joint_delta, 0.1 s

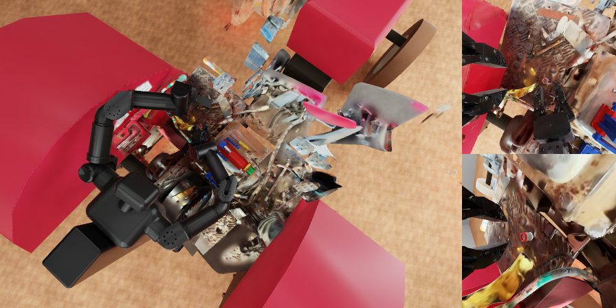R joints -76 -18 90 -87 80 -36 36, 506 117 102, 46 45 -77, -67 74 3, 42. L joints 59 159 58 -80 53 71 -64, 513 199 262, -10 11 -99, -91 -41 5, 42. Camera 324 -289 1586, 12 10 -99, 66 -76 0

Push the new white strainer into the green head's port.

R508510513499519507498501 L500500500500500500500501
